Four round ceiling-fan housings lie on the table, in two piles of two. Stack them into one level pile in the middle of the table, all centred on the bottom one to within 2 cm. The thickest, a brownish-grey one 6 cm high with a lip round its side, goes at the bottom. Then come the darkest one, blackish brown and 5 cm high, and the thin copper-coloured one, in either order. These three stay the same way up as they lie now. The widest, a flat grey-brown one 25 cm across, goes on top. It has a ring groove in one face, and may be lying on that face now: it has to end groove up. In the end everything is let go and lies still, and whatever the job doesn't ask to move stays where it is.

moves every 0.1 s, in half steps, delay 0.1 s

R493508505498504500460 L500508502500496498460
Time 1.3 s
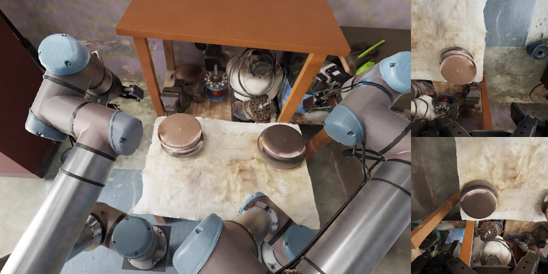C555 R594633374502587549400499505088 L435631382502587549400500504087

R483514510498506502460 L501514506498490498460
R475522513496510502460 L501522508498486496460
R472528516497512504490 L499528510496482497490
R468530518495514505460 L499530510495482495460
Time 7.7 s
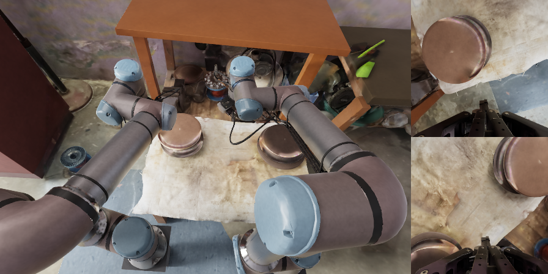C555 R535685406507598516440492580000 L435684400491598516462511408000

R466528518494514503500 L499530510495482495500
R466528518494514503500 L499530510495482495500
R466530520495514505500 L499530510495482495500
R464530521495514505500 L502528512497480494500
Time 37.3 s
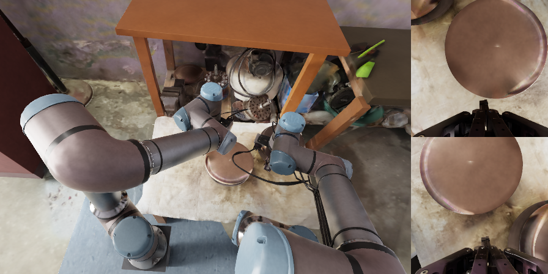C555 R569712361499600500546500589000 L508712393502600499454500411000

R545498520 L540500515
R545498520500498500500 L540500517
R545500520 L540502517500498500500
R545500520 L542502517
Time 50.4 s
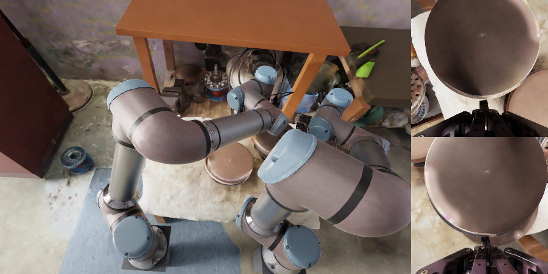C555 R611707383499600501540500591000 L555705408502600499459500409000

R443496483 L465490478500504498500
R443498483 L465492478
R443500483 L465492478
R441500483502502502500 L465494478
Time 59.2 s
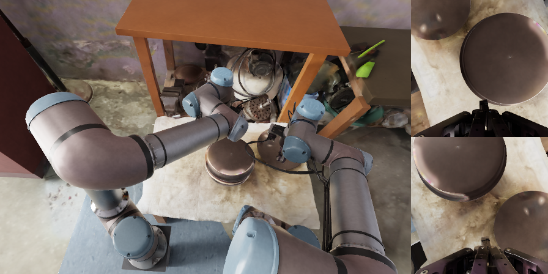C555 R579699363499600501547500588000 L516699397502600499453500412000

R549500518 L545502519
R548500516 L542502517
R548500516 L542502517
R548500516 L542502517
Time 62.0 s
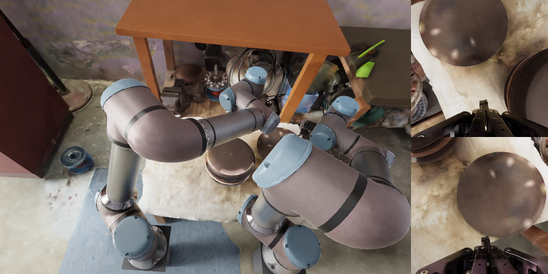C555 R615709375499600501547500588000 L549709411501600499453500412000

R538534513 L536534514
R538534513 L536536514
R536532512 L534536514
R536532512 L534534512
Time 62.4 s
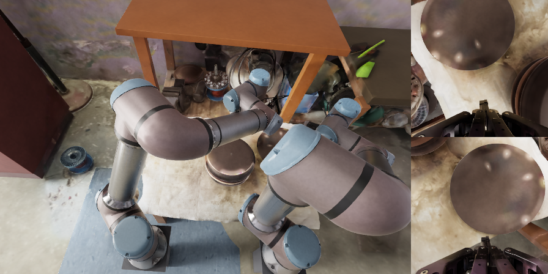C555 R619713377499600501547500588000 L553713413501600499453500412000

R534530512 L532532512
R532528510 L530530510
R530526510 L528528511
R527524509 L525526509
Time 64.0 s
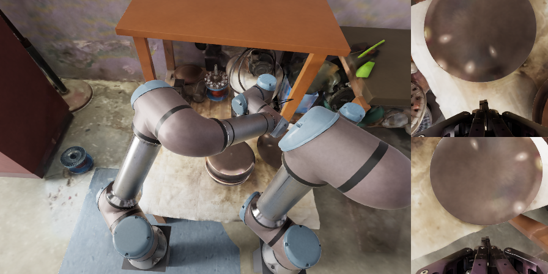C555 R630722380499600501547500588000 L562722417501600499453500412000

R508508503 L508510501
R508506503 L508510501
R508506501 L508508501
R506506501 L508508501
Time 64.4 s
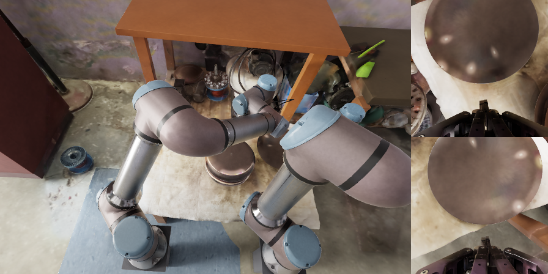C555 R631723381499600501547500588000 L563723417501600499453500412000

R506506501 L506508501
R506506501 L506508501
R506506501 L506510501
R508506503 L506510501
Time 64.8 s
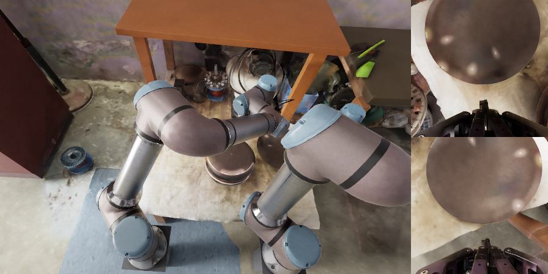C555 R631723381499600501547500588000 L563723417501600499453500412000

R508508503 L508510501
R506506501 L506508501
R504504501 L506506501
R502504500 L504504499
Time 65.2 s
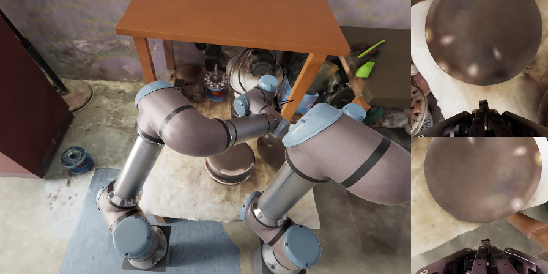C555 R632724381499600501547500588000 L564724418501600499453500412000

L502504500
L502504498
L502504498
L502504498
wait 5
R498510500 L500512500
R496522501 L500524498
R494532501 L502534498
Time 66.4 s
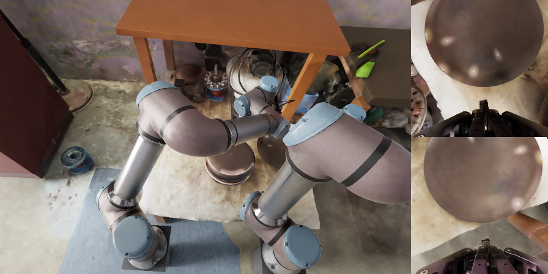C555 R632725381499600501547500588000 L565725417501600499453500412000

R492540499 L501542496
R490544499 L503546496
R490546499 L503548496
R490546499 L503546496
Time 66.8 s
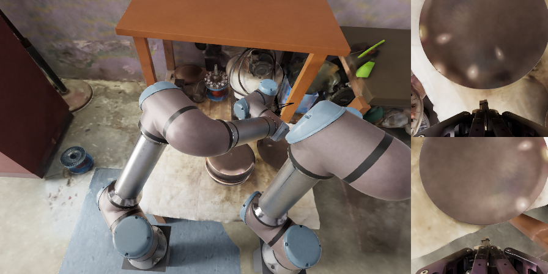C555 R631729381499600501547500588000 L565729417501600499453500412000

R494536499 L502536498
R488526503 L509528493
R483518508 L515520490
R483512510 L515512490
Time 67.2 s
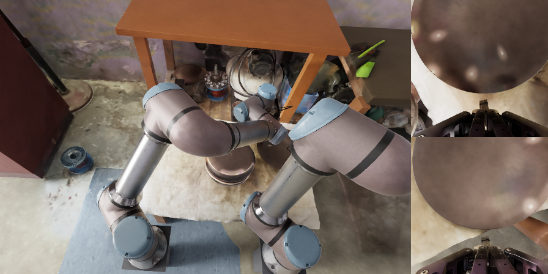C555 R630734381499600501547500588000 L566734417501600499453500412000

R483506510 L515508492
R485504508 L513504492
R487502508 L511502495
R489500505 L512498497
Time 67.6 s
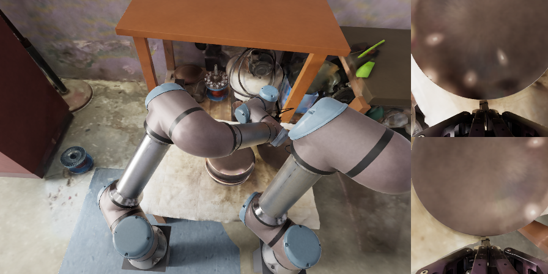C555 R628735382499600501547500588000 L567735415501600499453499412000

R491500505 L512498497
R491500505 L512498497
R493500505 L510498497
R493500505 L510498497
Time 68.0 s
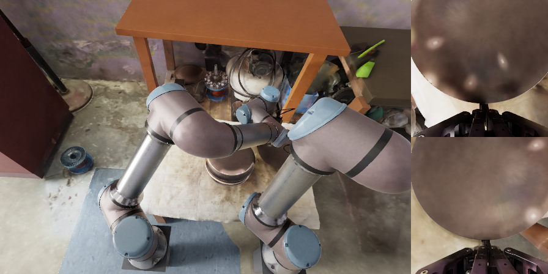C555 R627735383499600501547500588000 L568735415501600499453499412000

R494500503 L509496495
R494502503500500502500 L509496495500502498500
R492502503 L511496495
R490502503 L513494492
R490500503 L513494492
R491500505 L513492494
R491496505 L513488494
R493490505 L515482494
R493478505 L515472494
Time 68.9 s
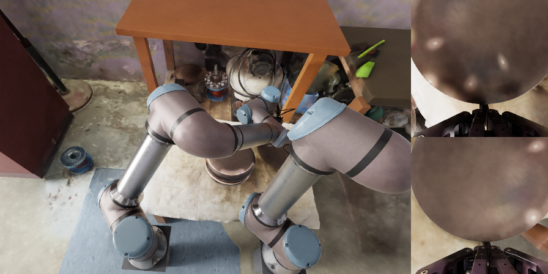C555 R627735383499600500547500588000 L569736415501600499453499412000

R493466505 L515460494
R493464507 L515454494
R493470505 L515460494
R493480505 L515470494
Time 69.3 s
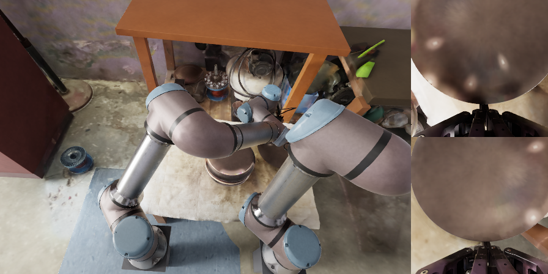C555 R627732383498600500547501588000 L568733415500600499453499412000

R493488505 L515478494
R493492507 L515482494
R493496507 L515484494
R493496507 L515486494
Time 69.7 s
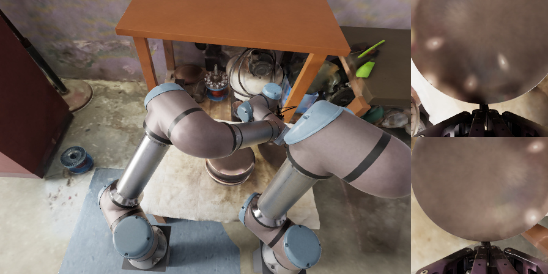C555 R627730383498600500547501588000 L568731415500600499453499412000

R493496507 L515486494
R493498505 L515488494
R493498505 L515488494
R493498505 L515488494
R493498505 L515488494
R493498505 L515488494
R493498505 L515488494
R493498505 L515488494
R493498505 L515488494
R491486505 L511476493
R489476505502496502500 L507466491501500496500
R484464504 L505456489
R483458506 L500450486499498496500
R481454506 L498448484
R481452506502496502500 L496446484499496496500
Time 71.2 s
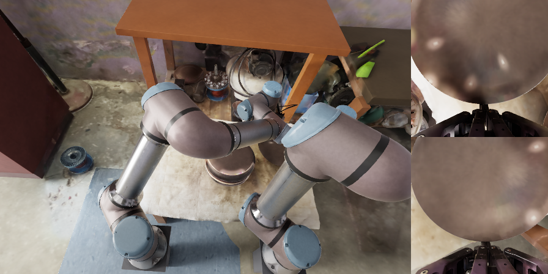C555 R626727382498600500546501589000 L568727414501600499453500412000

R479450507502494502500 L496444484
R478450505502494502500 L496444486
R478450505502494502500 L496444486
R479452507502494502500 L496444486499496496500
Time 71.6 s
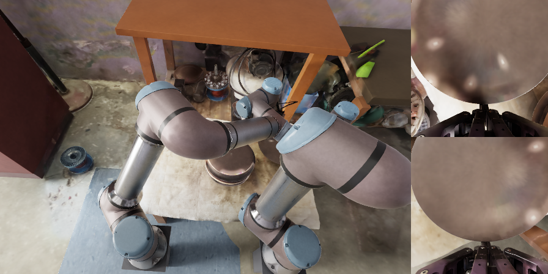C555 R625721382498600500545500589000 L566722413501600499455500411000

R479452507 L496444484
R479452507 L496444484
R479450507502496502500 L496444484500496498500
R479450507 L496444484
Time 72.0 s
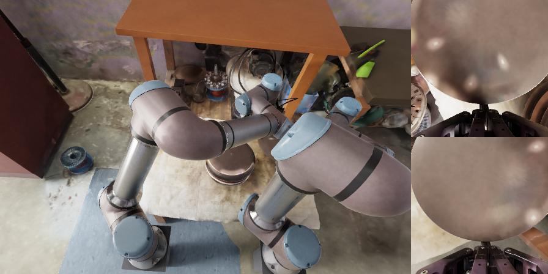C555 R624716382498600500544500590000 L564716412501600499456500410000

R479450507502494502500 L494446485
R479450507502494502500 L494446487500498498500
R476450505502494502500 L494446485499496496500
R476452505500494502500 L494446485
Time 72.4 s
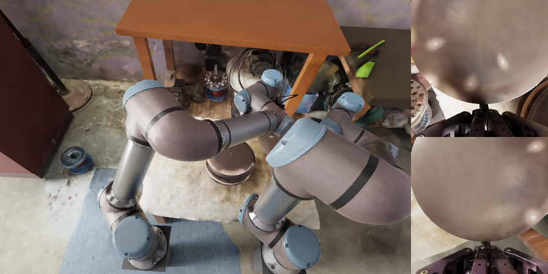C555 R622710382498600501542500591000 L563711411501600499458500409000

R476452505500494502500 L494446485
R476452505500494502500 L494446485499496496500
R476452505502494502500 L494446483
R476452505 L494446483499496496500
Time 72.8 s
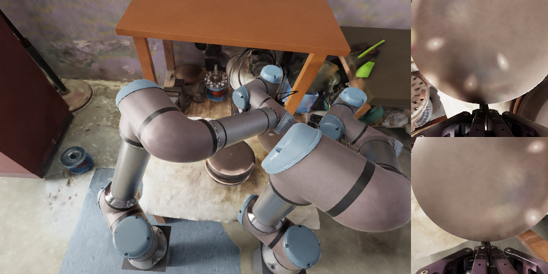C555 R621705382498600500540500591000 L561705410501600500459500409000

R478458505 L496452484
R472466506502494502500 L490460481500496498500
R468472504502492502500 L483468478498494498500
R462476505500490502500 L477472475498492498500
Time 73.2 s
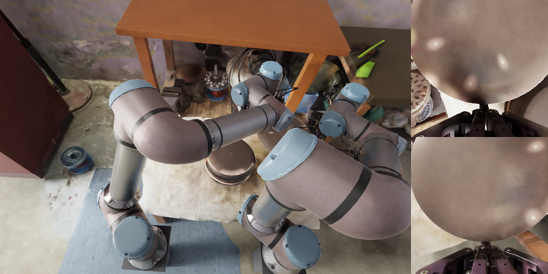C555 R619700382498600501539500592000 L559700408501600500461500408000

R462482505500490502500 L477476477500492498500
R460486505500490502500 L475482475499492496500
R458490505502490502500 L473486475499492496500
R458494503502488502500 L472488473499490496500
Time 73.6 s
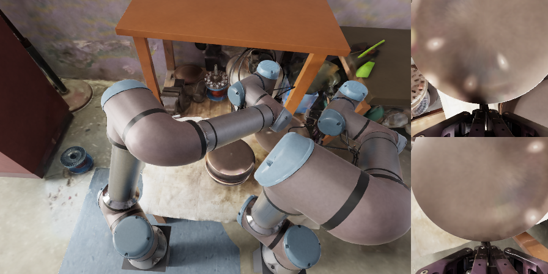C555 R616698382498600500536500593000 L555698406501600499464500407000

R456496504502488502500 L470490472499490496500
R454498502500488502500 L468492472499490496500
R454498502500488502500 L468492470499490496500
R454500500500488502500 L468492470499490496500
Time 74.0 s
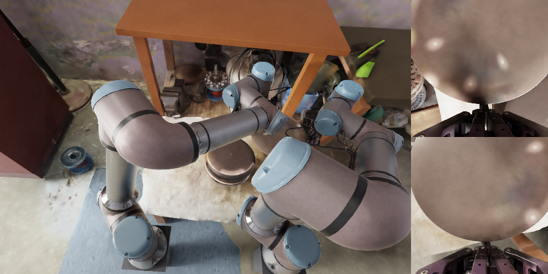C555 R613697382498600501531500595000 L550698403501600499468500405000

R454500500500488502500 L468490472499490496500
R454500500500488502500 L468490472499490496500
R454500500500488502500 L468490472499490496500
R454498500500488502500 L468492472501488496500
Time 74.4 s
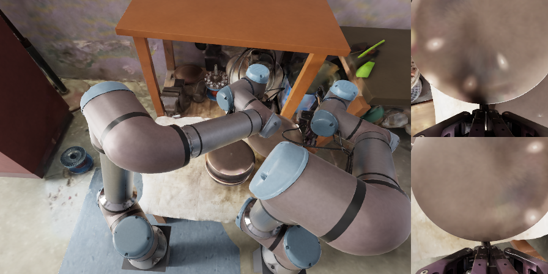C555 R608697381498600500527500596000 L545698400501600499473500404000

R454498500500488502500 L468492470501488496500
R452498500502488502500 L468492470501488496500
R452500500502488502500 L468492472501490496500
R452500500502488502500 L468492472500490498500
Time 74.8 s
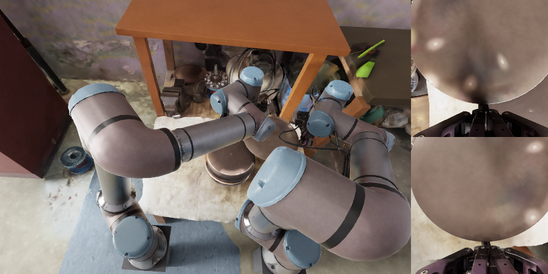C555 R604697381498600500523500597000 L540698397502600499477500403000

R452500500500488502500 L468492472500490498500
R452500500500488502500 L468492472499490496500
R452498500500488502500 L468492472499490496500
R452498500500488502500 L468492472501488496500
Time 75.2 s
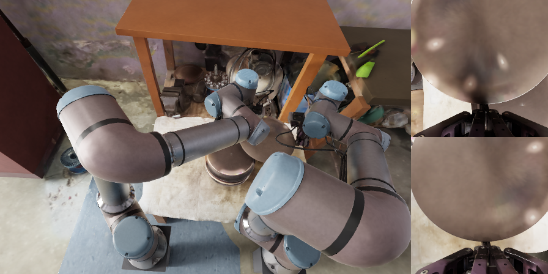C555 R600697381498600500518500598000 L535698394501600499482500402000

R452498500500488502500 L468492472501488496500
R452500500500488502500 L468492472501488496500
R451500498500486502500 L468492472501488496500
R449500498500486502500 L468492472501490496500
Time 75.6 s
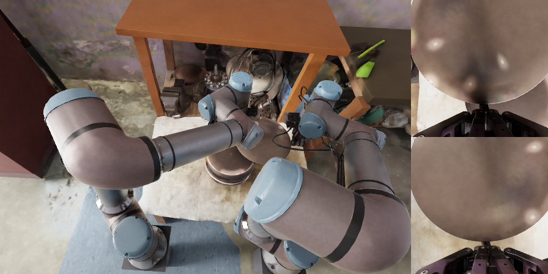C555 R595697381498600500513500599000 L530698390501600500487500401000

R449500498500486502500 L468492474499490496500
R449500498500488502500 L468492474500490498500
R449500498500488502500 L468492474500490498500
R449500498500488502500 L468492472499488496500
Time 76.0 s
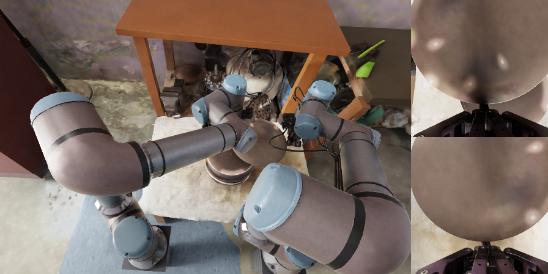C555 R591697380498600500508500600000 L525698387502600500491500400000

R447500499500488502500 L468492470501488496500
R447500499500488502500 L466494470501488496500
R447498499500488502500 L468494472501488496500
R447498499500488502500 L468492472501488496500
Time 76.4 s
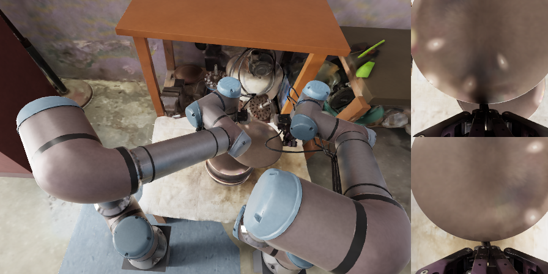C555 R586697380498600500503500600000 L520698383502600500496500400000

R449498496500488502500 L470492474501488496500
R447500497500486502500 L468492474502488498500
R447500497500486502500 L468492474502488498500
R447500497500486502500 L468492474502490498500
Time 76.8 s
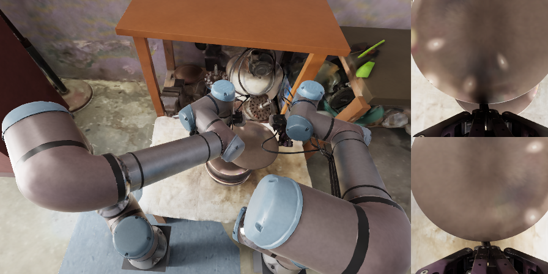C555 R581697380498600500499500600000 L515698380502600500502500400000

R445500497500486502500 L468492472499490496500
R445500497500488502500 L468494470499490496500
R445500497500488502500 L468494470499488496500
R445500497500488502500 L468494470499488496500
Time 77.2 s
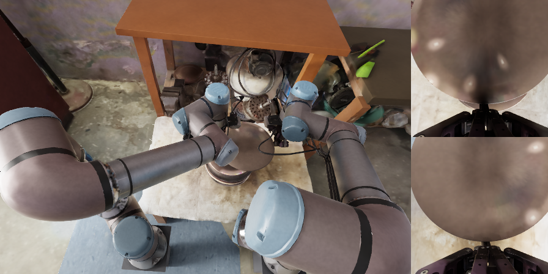C555 R576697380498600500493500600000 L511698377502600500506500400000

R445500497500488502500 L468494472500488498500
R443498497500488502500 L466494472500488498500
R443498495500486502500 L466494472502488498500
R443498495500486502500 L466494472502488498500
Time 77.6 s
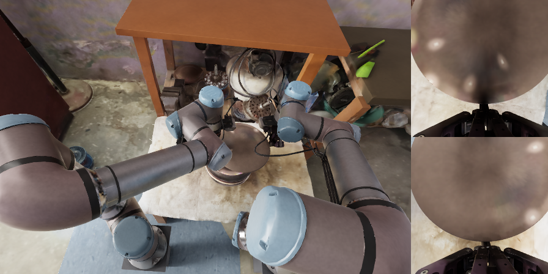C555 R571697380498600500489500599000 L506698373502600500511500401000

R443498495500486502500 L466494472501488496500
R443500495500486502500 L468494472502488498500
R445500495500488502500 L470494472501488496500
R449500496500488502500 L473492475501490496500
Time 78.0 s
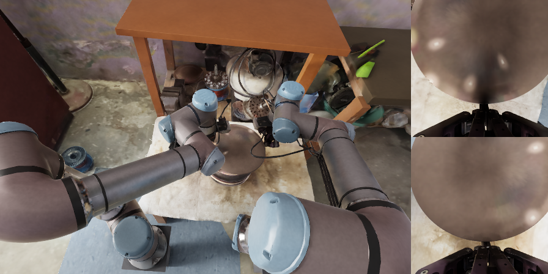C555 R566697379498600500483500599000 L501698370502600500517500401000

R459506497500492502500 L482500482500492498500
R467512498 L491506489
R477518497 L499512494
R483524496 L504516498
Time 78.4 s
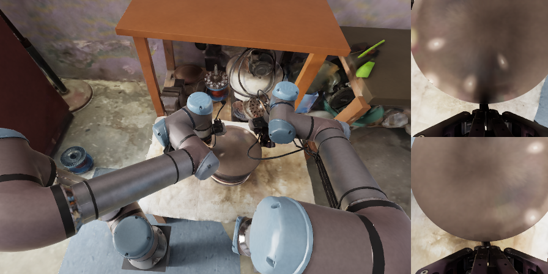C555 R562698379498600500480500598000 L498698367501600500520500402000

R488520498 L508512501
R490518497 L508510503
R490514497 L510508503
R490512497 L510504503
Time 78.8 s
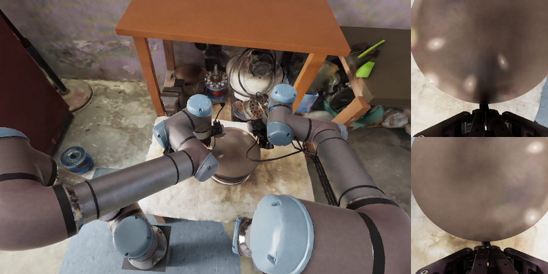C555 R562700379498600500480500598000 L497700367501600500521500402000

R490508497 L510502503
R494506499 L506502501
R496504499500500500500 L502502502
R500502500 L500500500
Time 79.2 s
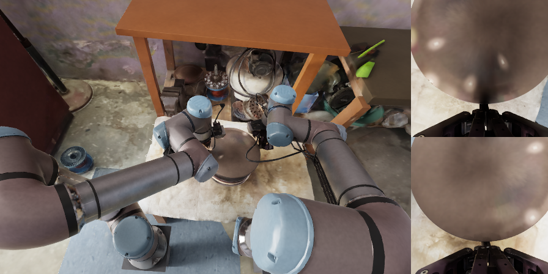C555 R562701379498600500480500598000 L497702367501600500521500402000

R502502502 L496500501
R506500503 L494498499500500500500
R506500503 L492498499
R508498503 L490498497
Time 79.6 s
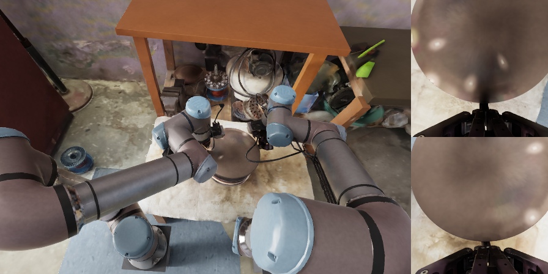C555 R562702379498600500479500598000 L497702367502600500521500402000

R510496503 L488498498
R510496503 L490496497
R510494503 L490496497
R510494503 L490496497
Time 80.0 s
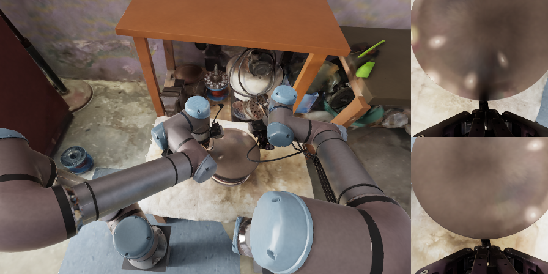C555 R563702379498600500479500598000 L496702367501600500521500402000

R509494505 L490496497
R509494505 L490496497
R509494505 L490498497
R508494503 L490498497
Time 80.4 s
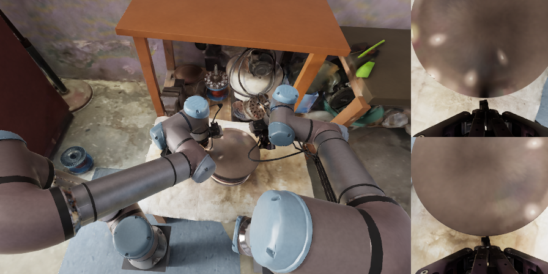C555 R564701379498600500479500598000 L495701366501600500521500402000

R508494503 L490498499
R508494503 L490496499
R508494503 L490496499
R508494503 L490496497
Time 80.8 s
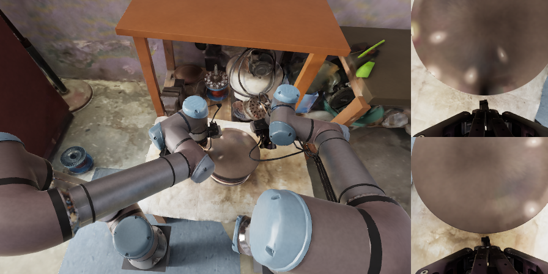C555 R564701380498600499479500598000 L494701366501600500521500402000

R508494503 L492496497
R506494503 L494498497
R504494503 L496498499
R502496502 L496498499
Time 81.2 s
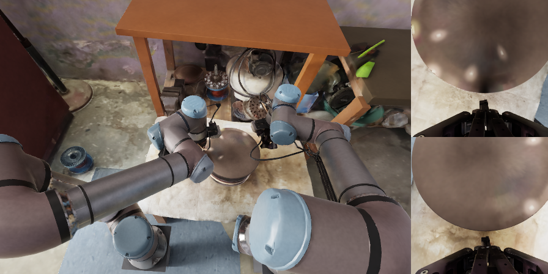C555 R565701380498600499479500598000 L493701366501600500521500402000

R502496502
R502496502
hold
hold
hold
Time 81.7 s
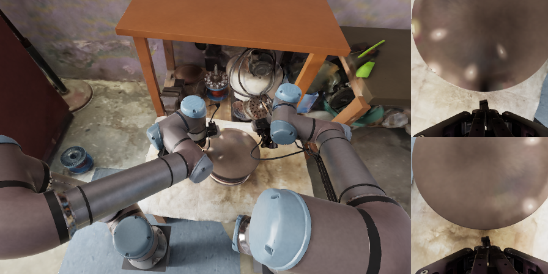C555 R566700380498600500479500598000 L493700366501600500521500402000

hold
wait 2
R500502500493506505532 L500502498485506496532
R500502500483510510532 L499502496471512494532
R500502502476516515532 L501500494456518487532
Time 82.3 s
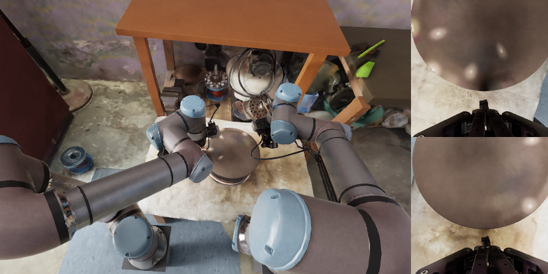C555 R566700380498600499480500598000 L492701366501600498520498402000

R500502502472520520532 L501498492447520483532
R500502502469522522522 L503496492444520475520
R500500502469524522507 L503496492444518469505
R500500502467524522500 L503496494447514460500
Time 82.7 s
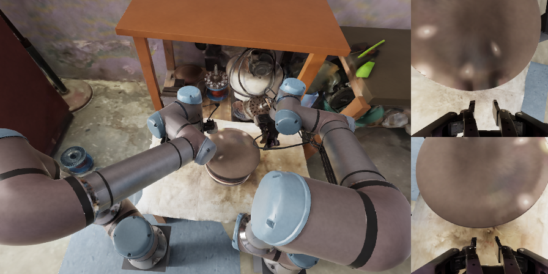C555 R566700380490599489487510599032 L492701364507597478512477403032

R499500504467524522500 L503496494450512456500
R499500504467524522500 L503496496453508449500
R499500504467524522500 L503494496457506447500
R499500504467526522500 L505494495462502442500
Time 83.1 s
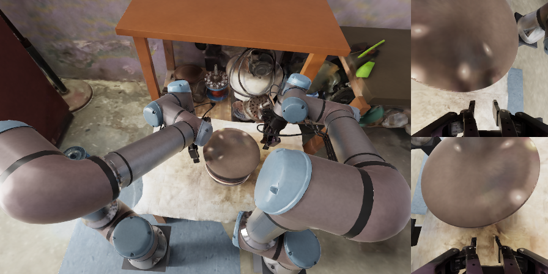C555 R566700381479595477495523597032 L492701363521588456500455410032

R498500502469526522500 L506494497466500440500
R498500502469526522500 L506494497472496437500
R498500502468526520500 L506494499476492437500
R499500504468526520500 L506494499480488436500
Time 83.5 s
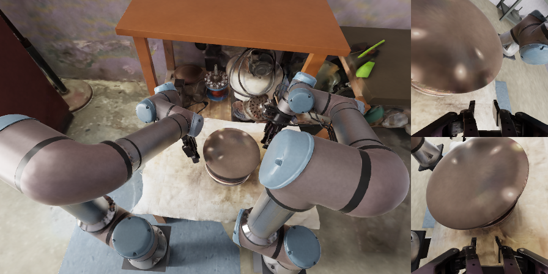C555 R566700381468589467502536593032 L493700362540572444487444418032

R499500504466526520500 L504496498484486436500
R499500504466526520500 L504496498488482435500
R499500504466524520500 L504496498492480435500
R498498502466524520500 L504496499498476436500
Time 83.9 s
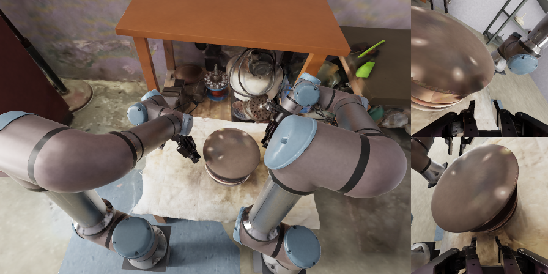C555 R566700381457581460508548587032 L493699362560554442476443422032

R496498502466526520500 L504498499500474437500
R496498502466526520500 L504498501504470439500
R497500504466526520500 L504498501507468441500
R497500504466526520500 L504498501509464442500
